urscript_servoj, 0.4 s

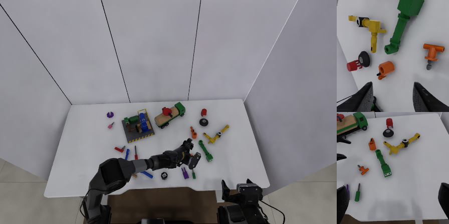R joints 10 -1 -27 -3 65 6, 99 -300 247, 85 9 -52, 7 -100 -6, 100. L joints -63 115 -77 55 21 19, 302 -125 126, 55 -45 -70, -57 41 -71, 44. Camera -105 -28 1071, 56 1 -83, 2 -100 -1
servoj([0.1670, -0.0251, -0.4789, -0.0467, 1.1260, 0.1001]) # right
rq_move(0) # right
servoj([-1.0920, 2.0090, -1.3468, 0.9659, 0.3683, 0.3382]) # left
rq_move(142) # left

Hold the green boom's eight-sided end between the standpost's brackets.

servoj([-1.1070, 2.1843, -1.5244, 0.8042, 0.2768, 0.7398]) # left
rq_move(141) # left
